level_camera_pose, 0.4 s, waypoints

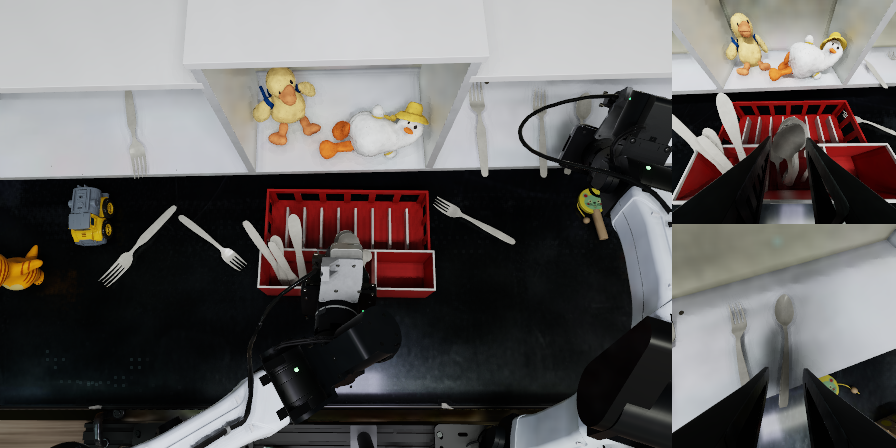R 398 708 330, 21 78 59, 94 1 -35, 32. L -3 689 142, 6 46 89, 100 1 -7, 34. Camera 848, -2 96 27, 100 2 0
R600677333521578559594501465032 L499672286506546589600501493034

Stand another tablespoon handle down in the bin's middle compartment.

R600677333522578559594500465032 L499673285505545589600501494029
